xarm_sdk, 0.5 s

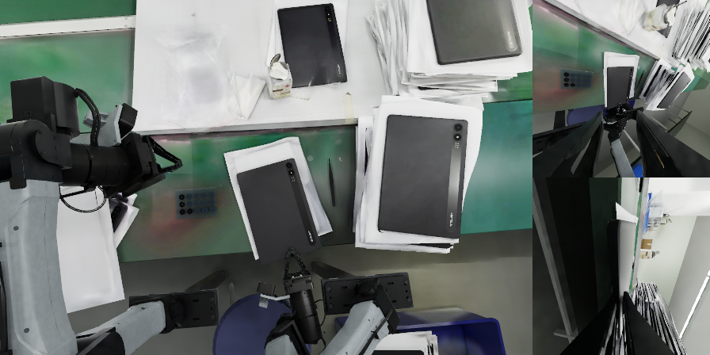R 106 -60 -12, 98 12 -16, 15 6 99, 9. L 279 163 252, 12 -55 -83, 24 -80 56, 45. Camera 145 1 766, 20 -2 -98, -8 -100 0
right.set_servo_cartesian([105.5, -59.9, -12.2, 99.1, 2.2, 97.3])
right.set_gripper_position(80)
left.set_servo_cartesian([279.5, 163.3, 252.3, 146.2, 2.1, 15.3])
left.set_gripper_position(392)

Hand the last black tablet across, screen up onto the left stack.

right.set_servo_cartesian([117.8, -41.8, 69.8, 98.2, -1.5, 97.6])
right.set_gripper_position(0)
left.set_servo_cartesian([279.5, 163.4, 252.3, 146.2, 2.1, 15.3])
left.set_gripper_position(391)
